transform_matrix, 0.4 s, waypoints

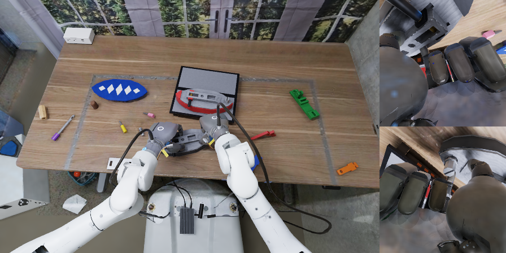R 451 -51 65, -3 2 -100, -98 19 3, 27, tips -67 -145 227, -65 -182 227, -31 -144 132, -12 -150 119, 3 -158 114. L 435 35 59, 6 -26 -96, 98 21 0, 28, tips -67 146 221, -66 184 222, -29 146 128, -12 151 120, 5 160 111. Camera 121 -9 855, 42 1 -91, 0 -100 -2
right matrix: -0.191 -0.981 -0.027 0.451 -0.981 0.190 0.024 -0.051 -0.019 0.031 -0.999 0.065; gripper: 0.027; thumb: -0.067 -0.145 0.227; index: -0.065 -0.182 0.227; middle: -0.031 -0.144 0.132; ring: -0.012 -0.150 0.119; little: 0.003 -0.158 0.114
left matrix: -0.203 0.977 0.059 0.435 0.942 0.212 -0.260 0.035 -0.267 0.003 -0.964 0.059; gripper: 0.028; thumb: -0.067 0.146 0.221; index: -0.066 0.184 0.222; middle: -0.029 0.146 0.128; ring: -0.012 0.151 0.120; little: 0.005 0.160 0.111

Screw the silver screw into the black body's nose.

right matrix: 0.577 -0.817 0.001 0.459 -0.817 -0.577 0.000 -0.066 0.001 -0.001 -1.000 0.071; gripper: 0.030; thumb: -0.066 -0.145 0.226; ring: -0.012 -0.150 0.120
left gripper: 0.000; ring: -0.012 0.151 0.121
